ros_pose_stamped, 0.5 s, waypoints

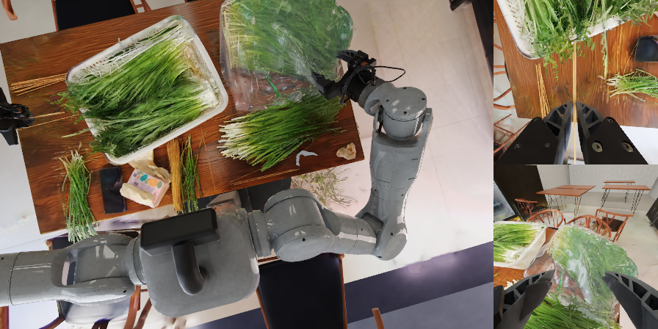R 358 -403 268, 75 31 -58, 39 -92 1, 79. L 426 454 193, 16 -1 -99, -99 5 -16, 3. Camera 131 -125 1019, 2 -1 -100, -23 -97 0
right_pose: {position: {x: 0.3582, y: -0.4027, z: 0.2682}, orientation: {x: -0.870, y: -0.177, z: -0.451, w: 0.088}}
right_gripper: {position: 0.0788}
left_pose: {position: {x: 0.4264, y: 0.4538, z: 0.1926}, orientation: {x: -0.688, y: 0.721, z: -0.062, w: 0.054}}
left_gripper: {position: 0.0032}

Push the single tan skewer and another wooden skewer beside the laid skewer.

left_pose: {position: {x: 0.4578, y: 0.5089, z: 0.0761}, orientation: {x: -0.705, y: 0.704, z: -0.061, w: 0.060}}
left_gripper: {position: 0.0000}
